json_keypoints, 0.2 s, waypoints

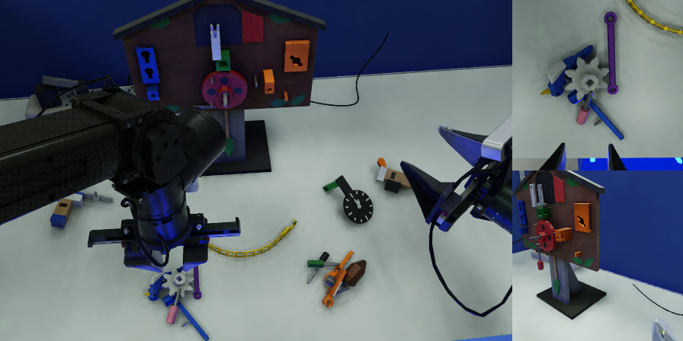R 367 -242 188, 78 63 8, 63 -78 0, 89. L 278 100 99, 5 1 -100, -2 -100 -1, 27. Camera -43 22 618, 68 -6 -73, -9 -100 0
{"right": {"points": [274.1, -316.8, 178.2, 333.0, -199.4, 188.3, 401.3, -283.8, 187.8]}, "left": {"points": [271.7, 98.8, 218.5, 277.9, 76.4, 98.5, 278.7, 123.0, 98.8]}}

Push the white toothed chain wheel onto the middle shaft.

{"right": {"points": [274.1, -316.6, 178.5, 332.9, -199.2, 188.6, 401.3, -283.6, 188.1]}, "left": {"points": [293.7, 88.6, 214.9, 294.9, 74.3, 93.6, 282.1, 117.8, 96.8]}}
